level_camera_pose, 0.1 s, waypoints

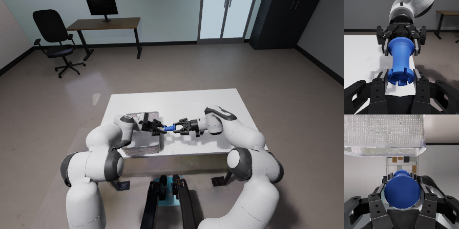R 0 856 707, -98 17 -2, 2 0 -100, 54. L -77 867 706, 94 34 2, 2 0 -100, 39. Camera 1075, -2 71 70, 100 3 0
R500714427402517498502500400054 L481717426594534502502500400039

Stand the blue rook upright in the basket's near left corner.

R500714427402518498502500400021 L481717427594535502502500400000
